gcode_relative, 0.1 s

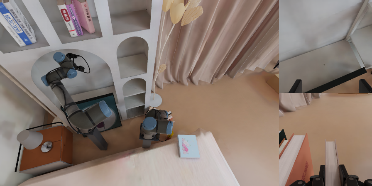R 345 -632 240, 54 -71 -44, -80 -61 0, 25. L 373 375 1215, 46 1 -89, 2 -100 0, 88. Camera -476 -264 2142, 57 5 -82, 9 -100 0

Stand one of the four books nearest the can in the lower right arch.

T1 G91 G1 X0.2 Y0.0 Z4.0 A0.0 B0.0 C0.0 S0.0
